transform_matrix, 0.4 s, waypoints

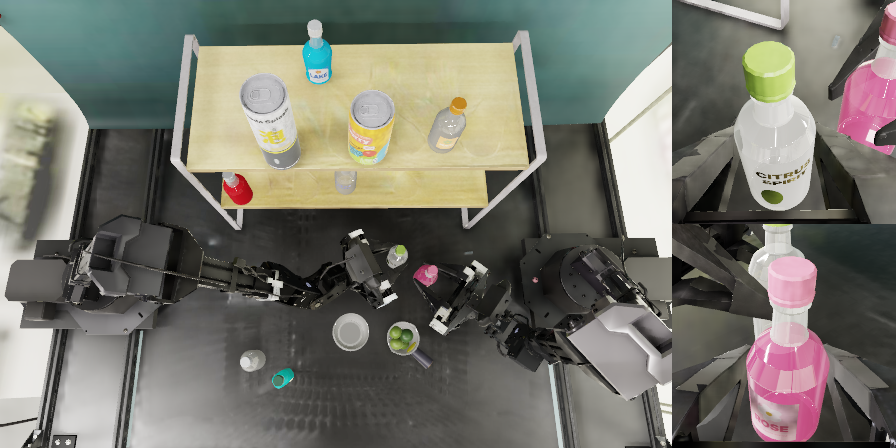R 15 -171 52, 60 78 -14, 79 -61 -1, 37. L 52 -117 58, 42 -85 -33, -90 -44 1, 35. Camera -117 -4 894, 27 2 -96, 0 -100 -2
right matrix: 0.094 0.791 0.605 0.015 0.110 -0.612 0.783 -0.171 0.989 -0.008 -0.145 0.052; gripper: 0.037
left matrix: 0.153 -0.896 0.417 0.052 -0.297 -0.444 -0.845 -0.117 0.942 0.005 -0.334 0.058; gripper: 0.035

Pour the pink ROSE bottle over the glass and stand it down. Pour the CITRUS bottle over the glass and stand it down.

right matrix: 0.078 0.776 0.626 0.023 0.127 -0.630 0.766 -0.177 0.989 0.020 -0.148 0.049; gripper: 0.000
left matrix: 0.140 -0.890 0.435 0.058 -0.309 -0.456 -0.835 -0.113 0.941 -0.018 -0.339 0.050; gripper: 0.000
